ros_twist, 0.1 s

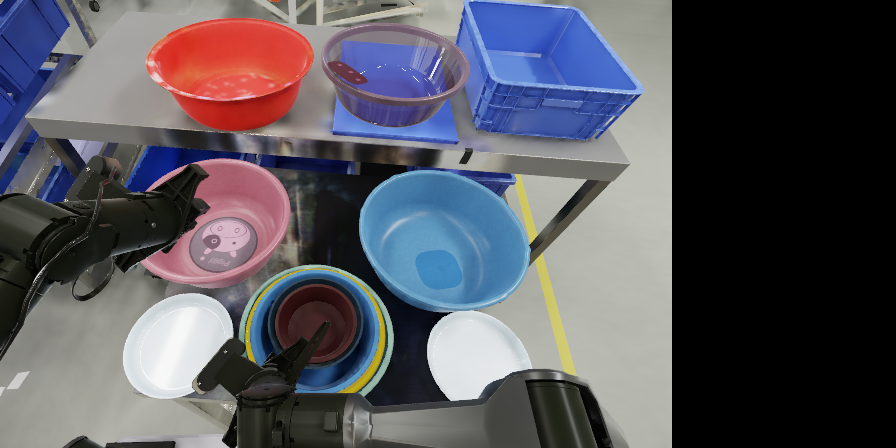R 121 85 108, 40 13 -91, -75 61 -24, 21. L 297 190 300, 67 -20 -71, -45 65 -61, 18. Camera -14 8 701, 60 -4 -80, -1 -100 4

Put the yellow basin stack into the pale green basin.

right_twist: {linear: {x: 0.001, y: 0.004, z: 0.033}, angular: {x: 0.06, y: -0.02, z: 0.02}}
right_gripper: {position: 0.035}
left_twist: {linear: {x: 0.000, y: 0.000, z: 0.000}, angular: {x: 0.00, y: 0.00, z: 0.00}}
left_gripper: {position: 0.019}
